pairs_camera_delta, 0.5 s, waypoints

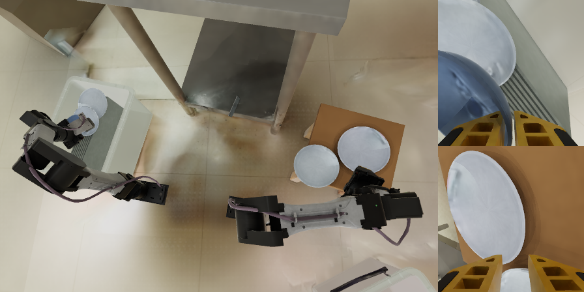R 421 90 706, 39 -35 85, -22 86 46, 19. L -592 -49 986, -8 -4 100, 59 80 8, 5. Camera 1126, -14 -23 -96

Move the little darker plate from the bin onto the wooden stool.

R: position x=+0 y=+0 z=-1 rotation rx=+0.0 ry=+0.1 rz=+0.0 grip=+1 | L: position x=-10 y=-13 z=-20 rotation rx=+3.4 ry=-1.8 rz=+0.6 grip=-5
